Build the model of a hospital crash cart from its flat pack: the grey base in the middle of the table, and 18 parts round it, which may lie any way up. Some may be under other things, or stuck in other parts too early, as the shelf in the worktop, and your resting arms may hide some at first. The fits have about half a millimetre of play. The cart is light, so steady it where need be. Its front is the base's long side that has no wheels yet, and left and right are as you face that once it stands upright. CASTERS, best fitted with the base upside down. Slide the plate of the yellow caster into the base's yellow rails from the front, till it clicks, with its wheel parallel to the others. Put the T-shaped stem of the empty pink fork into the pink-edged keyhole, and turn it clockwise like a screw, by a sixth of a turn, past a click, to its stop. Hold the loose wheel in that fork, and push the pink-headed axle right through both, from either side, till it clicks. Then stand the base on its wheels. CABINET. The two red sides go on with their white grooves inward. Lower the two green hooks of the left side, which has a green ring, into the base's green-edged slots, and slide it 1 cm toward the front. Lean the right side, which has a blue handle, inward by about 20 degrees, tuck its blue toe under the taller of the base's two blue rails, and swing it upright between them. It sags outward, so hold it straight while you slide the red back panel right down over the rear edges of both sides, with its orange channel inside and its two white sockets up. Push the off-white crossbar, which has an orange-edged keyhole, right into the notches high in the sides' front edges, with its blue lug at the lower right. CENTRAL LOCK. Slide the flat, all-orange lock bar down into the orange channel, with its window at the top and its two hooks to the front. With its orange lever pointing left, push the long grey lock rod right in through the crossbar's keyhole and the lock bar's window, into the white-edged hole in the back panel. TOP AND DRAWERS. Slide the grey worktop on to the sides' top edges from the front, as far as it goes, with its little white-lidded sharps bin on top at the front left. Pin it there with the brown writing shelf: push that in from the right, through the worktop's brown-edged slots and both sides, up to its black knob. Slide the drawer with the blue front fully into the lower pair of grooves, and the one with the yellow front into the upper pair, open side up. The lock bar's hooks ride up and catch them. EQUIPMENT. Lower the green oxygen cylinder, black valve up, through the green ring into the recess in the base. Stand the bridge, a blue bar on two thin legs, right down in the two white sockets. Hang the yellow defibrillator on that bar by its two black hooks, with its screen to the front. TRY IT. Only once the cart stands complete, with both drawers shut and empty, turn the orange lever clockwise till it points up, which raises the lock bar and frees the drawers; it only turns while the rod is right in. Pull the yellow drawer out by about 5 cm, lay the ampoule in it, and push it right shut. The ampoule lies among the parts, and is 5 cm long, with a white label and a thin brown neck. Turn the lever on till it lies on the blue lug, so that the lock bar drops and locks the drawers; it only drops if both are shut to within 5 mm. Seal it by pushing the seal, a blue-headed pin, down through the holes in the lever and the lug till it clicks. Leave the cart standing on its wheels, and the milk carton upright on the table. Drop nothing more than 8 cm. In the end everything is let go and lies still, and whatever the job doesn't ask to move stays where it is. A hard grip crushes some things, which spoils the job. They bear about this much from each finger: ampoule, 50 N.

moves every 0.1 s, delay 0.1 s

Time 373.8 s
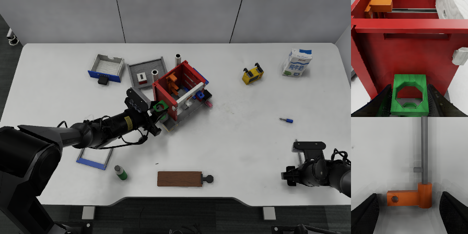C564 R592707300509597521600491499063 L488686349566549557565500424032

R500500500501500500460
R500500500501500499460
R500500500500500500460
R500500500500500500460
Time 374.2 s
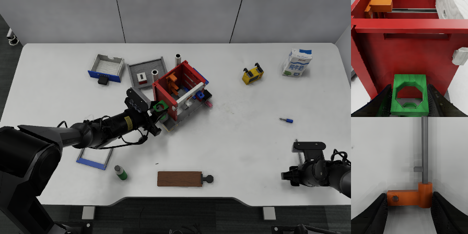C564 R592707300509597522600491498044 L488686349566549557565500424032

R499500500500499500460
R500494500
R501488501
R500480501
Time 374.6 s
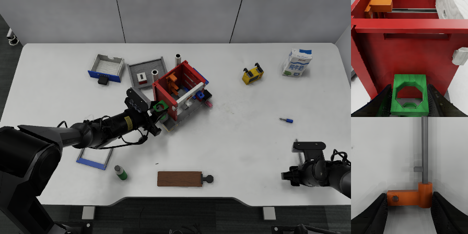C564 R592707300509597522600491499044 L488686349566549557565500424032

R499474504
R492471512501497500490
R485469519501493501490
R477471526501489501490
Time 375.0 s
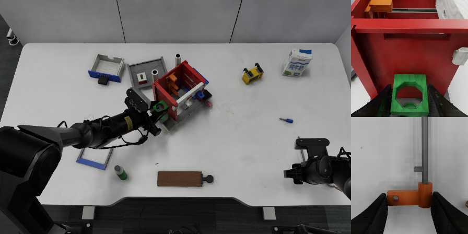C564 R591700301509597521600490501044 L488686349566549557565500424032

R472474528501488502490
R472478526501489502490
R470480524501489502490
R467482522500489502490
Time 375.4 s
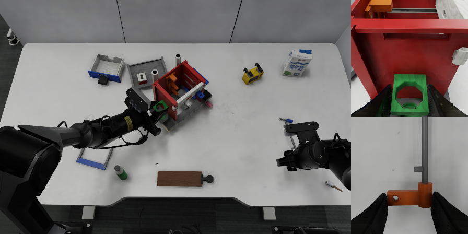C564 R583692309505597524598491515044 L488686349566549557565500424032

R463481522500488503490
R473486515500492502490
R472486513500492502490
R468485512500491502490
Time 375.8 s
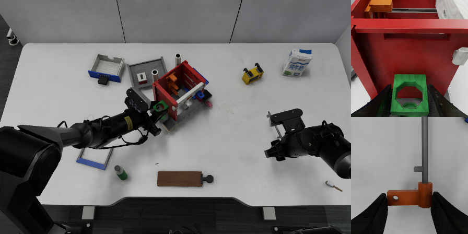C564 R574687315500597525596493527044 L488686349566549557565500424032

R461482515500489503490
R471486511500492502490
R469486508500492502490
R465485506499491502490
